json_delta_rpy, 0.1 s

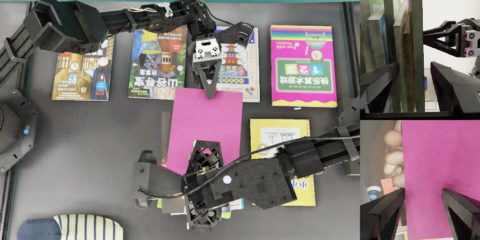R -125 -30 153, 9 3 -100, 99 -7 9, 37. L 65 -51 133, -99 -17 0, 0 1 100, 31. Camera -169 0 809, 25 2 -97, 2 -100 -2

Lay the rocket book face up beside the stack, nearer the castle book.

{"right": {"position": {"x": 0.0, "y": 0.0, "z": -0.4}, "grip": 0.60}, "left": {"position": {"x": 0.3, "y": 0.2, "z": 0.5}, "rotation": {"roll": 0.1, "pitch": 0.0, "yaw": 0.3}, "grip": 0.00}}
